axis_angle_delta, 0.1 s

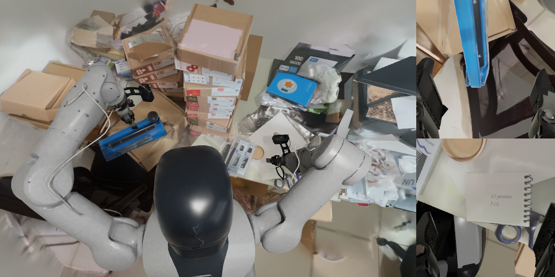R 304 -397 142, 34 12 -93, 4 -99 -12, 99. L 453 236 444, 2 -3 -100, -94 -35 -1, 85. Camera 24 -40 1273, 35 -2 -94, -9 -100 -1

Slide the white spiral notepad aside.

right position: -0.3 -1.1 0.1; rotation: 0.11 -0.16 0.98 0.9; gripper: 10.0
left position: 0.0 0.0 0.0; gripper: 8.5
